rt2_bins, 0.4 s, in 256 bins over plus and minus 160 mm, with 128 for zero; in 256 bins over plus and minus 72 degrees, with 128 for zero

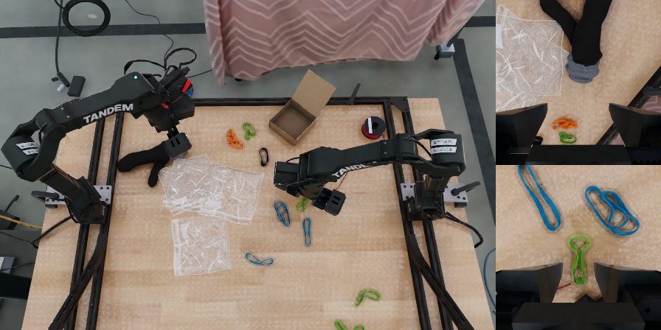R 35 -141 31, -1 0 -100, 48 88 0, 38. L 195 224 143, 11 -12 -99, 89 45 4, 79. Camera -276 23 1043, 38 0 -92, -1 -100 0

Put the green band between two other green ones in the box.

0 128 128 123 128 128 128 133 128 128 128 128 128 128 0
